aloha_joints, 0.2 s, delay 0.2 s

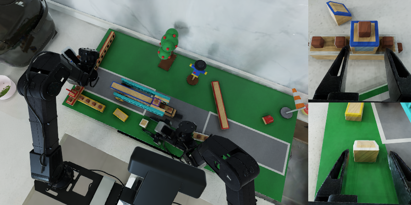R joints 45 132 -44 -73 28 -28, 276 78 42, 17 93 -32, 98 -17 2, 53. L joints 9 120 -58 -30 46 -42, 432 518 40, 33 80 -50, 92 -39 -1, 43. Camera 179 19 740, 27 10 -96, 35 -94 0
[0.157, 2.103, -1.018, -0.524, 0.807, -0.735, 0.42, 0.779, 2.312, -0.773, -1.275, 0.495, -0.491, 0.52]

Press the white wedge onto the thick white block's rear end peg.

[0.166, 2.106, -1.027, -0.525, 0.803, -0.735, 0.00, 0.784, 2.317, -0.783, -1.271, 0.492, -0.489, 0.00]
